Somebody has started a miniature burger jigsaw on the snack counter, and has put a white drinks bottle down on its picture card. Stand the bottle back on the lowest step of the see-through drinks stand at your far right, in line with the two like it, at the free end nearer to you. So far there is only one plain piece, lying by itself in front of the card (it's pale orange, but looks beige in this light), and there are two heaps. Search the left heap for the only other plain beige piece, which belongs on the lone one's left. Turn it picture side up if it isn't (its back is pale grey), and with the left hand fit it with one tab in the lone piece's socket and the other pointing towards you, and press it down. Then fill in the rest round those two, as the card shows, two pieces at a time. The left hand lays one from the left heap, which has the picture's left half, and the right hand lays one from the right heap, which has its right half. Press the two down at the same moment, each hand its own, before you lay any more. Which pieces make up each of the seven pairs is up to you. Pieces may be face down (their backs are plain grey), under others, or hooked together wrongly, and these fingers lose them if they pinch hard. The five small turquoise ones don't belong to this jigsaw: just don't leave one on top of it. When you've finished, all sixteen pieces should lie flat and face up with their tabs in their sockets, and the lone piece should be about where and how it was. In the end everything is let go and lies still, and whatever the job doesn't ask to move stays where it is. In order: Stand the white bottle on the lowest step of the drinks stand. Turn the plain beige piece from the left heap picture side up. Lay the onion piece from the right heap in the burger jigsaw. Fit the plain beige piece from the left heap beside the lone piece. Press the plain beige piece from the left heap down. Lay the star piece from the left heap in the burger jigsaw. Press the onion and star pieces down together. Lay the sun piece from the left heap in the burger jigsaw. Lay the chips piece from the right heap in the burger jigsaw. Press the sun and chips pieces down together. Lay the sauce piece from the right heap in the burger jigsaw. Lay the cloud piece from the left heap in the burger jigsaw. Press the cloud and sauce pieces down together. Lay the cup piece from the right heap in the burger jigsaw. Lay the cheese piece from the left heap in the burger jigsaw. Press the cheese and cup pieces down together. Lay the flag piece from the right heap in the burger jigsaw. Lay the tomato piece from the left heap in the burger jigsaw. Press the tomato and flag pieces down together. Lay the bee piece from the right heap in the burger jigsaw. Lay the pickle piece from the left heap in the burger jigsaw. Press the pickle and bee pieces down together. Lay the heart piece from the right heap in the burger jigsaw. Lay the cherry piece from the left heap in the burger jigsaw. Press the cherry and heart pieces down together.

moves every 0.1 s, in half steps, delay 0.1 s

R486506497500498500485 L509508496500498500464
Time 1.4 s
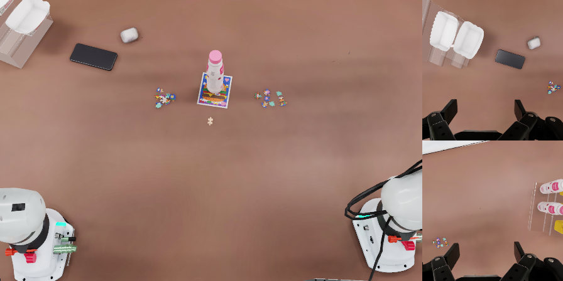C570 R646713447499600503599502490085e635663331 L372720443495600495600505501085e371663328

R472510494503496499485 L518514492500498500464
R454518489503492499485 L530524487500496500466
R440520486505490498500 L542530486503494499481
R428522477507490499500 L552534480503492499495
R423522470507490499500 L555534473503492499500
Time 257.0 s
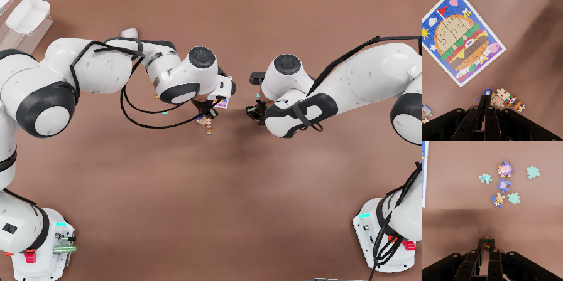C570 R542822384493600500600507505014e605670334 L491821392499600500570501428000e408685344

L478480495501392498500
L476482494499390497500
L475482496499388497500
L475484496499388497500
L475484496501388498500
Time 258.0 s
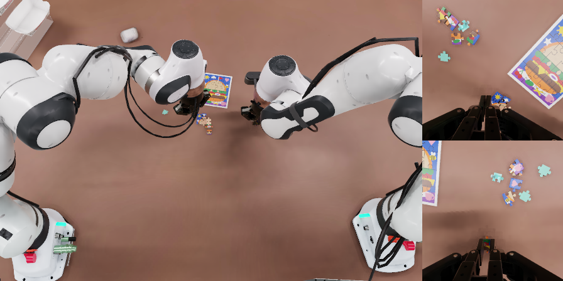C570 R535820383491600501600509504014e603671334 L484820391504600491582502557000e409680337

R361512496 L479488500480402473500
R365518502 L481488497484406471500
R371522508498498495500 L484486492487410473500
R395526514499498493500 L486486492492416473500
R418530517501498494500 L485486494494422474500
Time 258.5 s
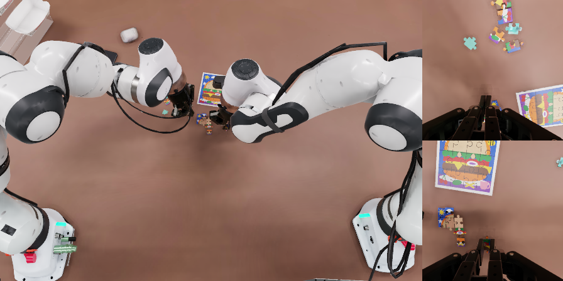C570 R509820379490599499599510504014e593677336 L482821392527596489535501594000e403678339

R453526520501498494500 L484486496496430478500
R480520521503498495500 L480490499497438480500
R499512520504498493500 L479496500500458487500
R506506519504498493500 L481504501502478492500
R508502515504498493500 L484504505502492496500
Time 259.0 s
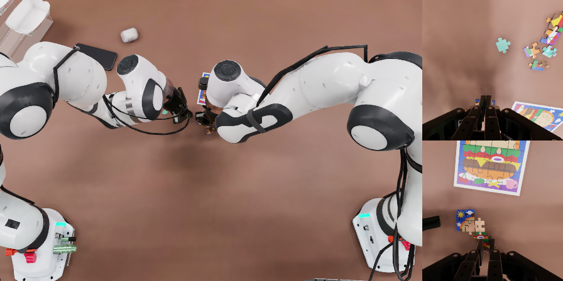C570 R500823380490599499599510503014e587683338 L481821390541591499497502600000e399677340

R507502513501496494500 L488504510
R503502511 L493504510
R502504508 L494504508
R502504505 L494504506
R501506503 L494504506
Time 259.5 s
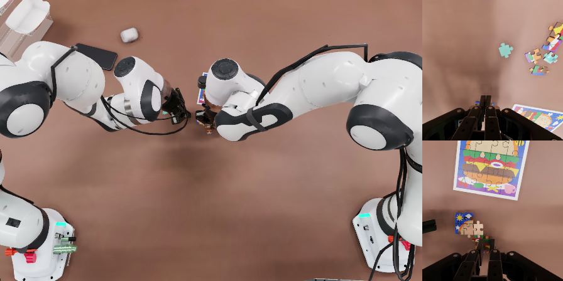C570 R501823381493600499600507505014e587683338 L480821390542591500494502600000e398677341

L496502507
L497502505
L500502504
R499496497
R497496496
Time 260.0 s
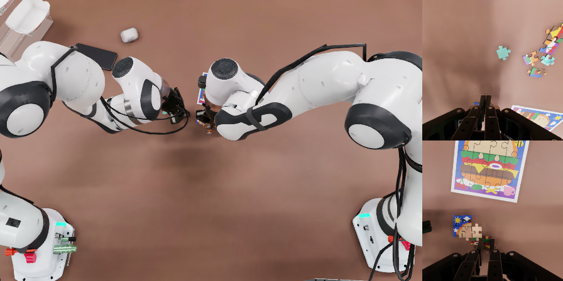C570 R502824382493600499600507505014e586684339 L479821391542591501494501600000e398677341

R497496496
R499496497
hold
hold
hold
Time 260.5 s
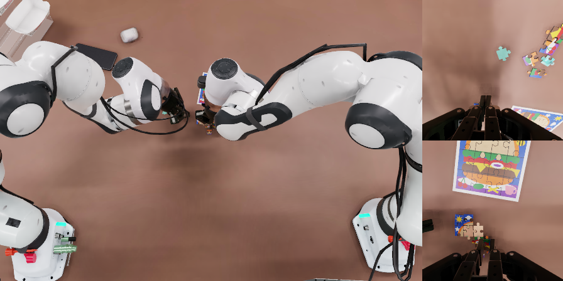C570 R501823381493600499600507505014e586684339 L479822391542591501494501600000e398677341

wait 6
R503500499
R502502501
R502504501
R502508501502502501500
R502508501
R502508501
R502508501
R502508501
R502508501
R501506503
R501506503
R500504504
hold
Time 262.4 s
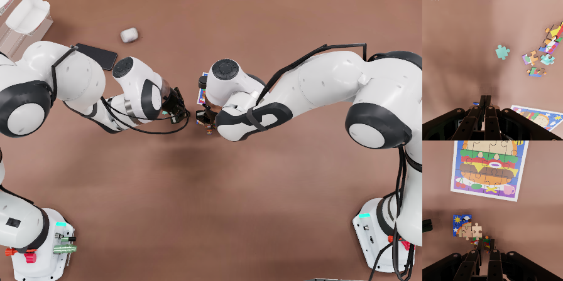C570 R502824382492600499600508504014e586684339 L480822391542591501494501600000e398677341

hold
hold
hold
hold
R498500499
hold
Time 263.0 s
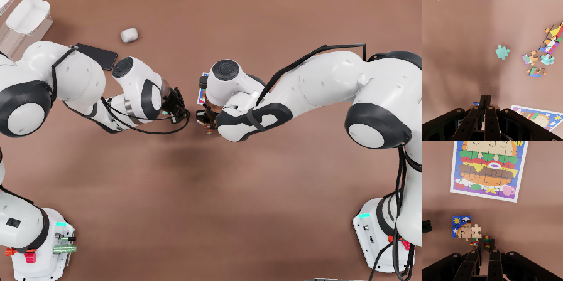C570 R502824382492600500600508504014e586684339 L480822391542591501494501600000e398677341

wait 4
R497500501498498499507
R497500501498498499507
R497500501498498499507
hold
hold
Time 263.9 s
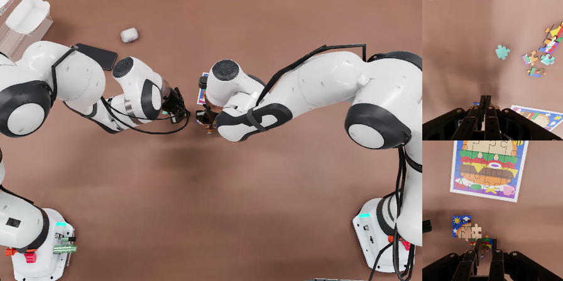C570 R502824382492600500600508504021e586684339 L480822391542591501494501600000e398677341

hold
hold
hold
hold
hold
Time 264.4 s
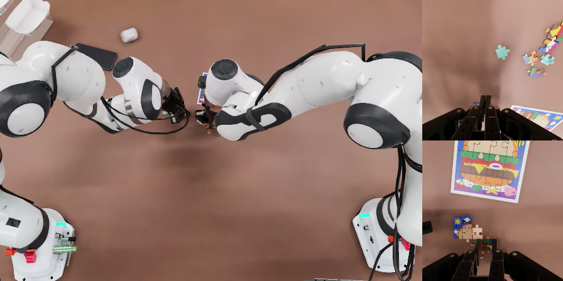C570 R501824382493600500600507504021e586684339 L480822391542591501494501600000e398677341

hold
hold
hold
hold
hold
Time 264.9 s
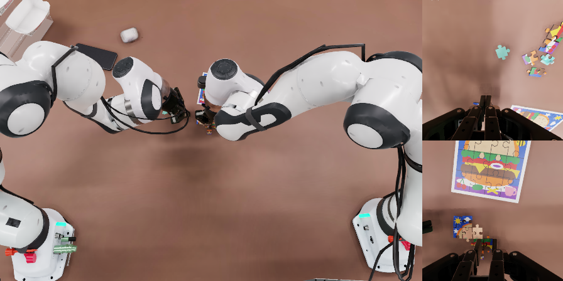C570 R501824382493600499600507505021e586684339 L480822391542591501494501600000e398677341

hold
R503488499
R503480499
R501480498
R503482499
R504478497502520501479
R505472498502538501479
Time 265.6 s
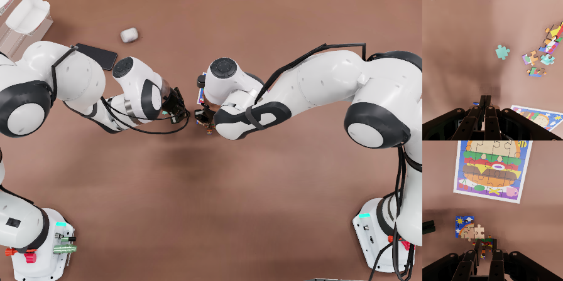C570 R501824382493600499600507505020e586684339 L480822391542591501494501600000e398677341

R505468498502562501480
R506466497502580501500
R506466492504594502500
R507470488503602504500
R508474486502606505500
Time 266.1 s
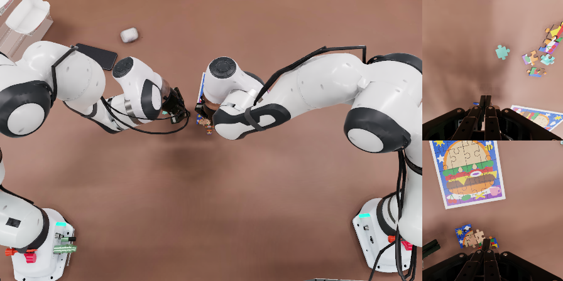C570 R500821384494600502594506466000e585683336 L480822391542591501494501600000e398677341

R508478489502610508500
R509482491490606522500 L530496503
R509484491481600535500 L561492505
R514486496478592545500 L588496509
R522486501481588549500 L605508511
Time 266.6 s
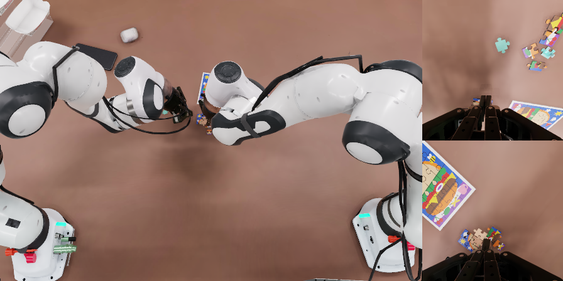C570 R497820382486599502554510417000e584682332 L483820391543590501495501600000e399677341

R523484499485582549500 L579516513
R525484495490576544500 L548522512
R526492494495554531500 L516524513
R527502496500536518500 L500520513
R524508502501520507500 L496514512
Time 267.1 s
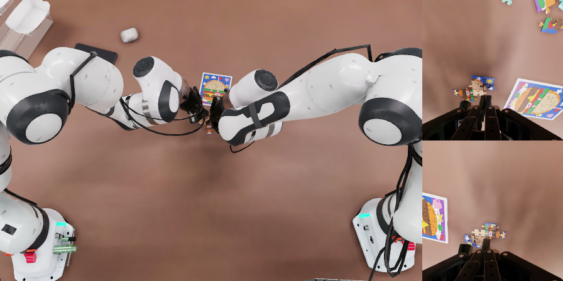C570 R497819382459591504510509401000e591681340 L495820391544590501495501600000e406680340

R520512504503514504500 L500510509
R519508503502510501500 L503508506
R517506502504508500500 L505506503
R517504502503506499500 L504504500
R517502502504506500500 L504502497
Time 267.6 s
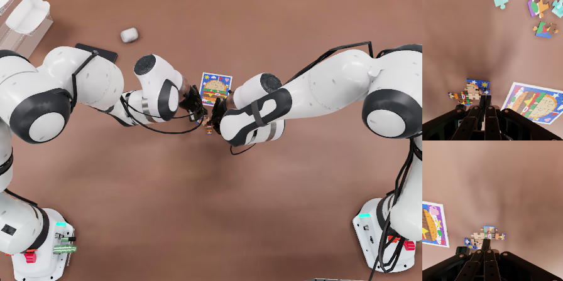C570 R497820382457590506504508400000e593682343 L494822393543590501494501600000e407681340

R516502500
R513502498
R508502498
R504498500
R501496503
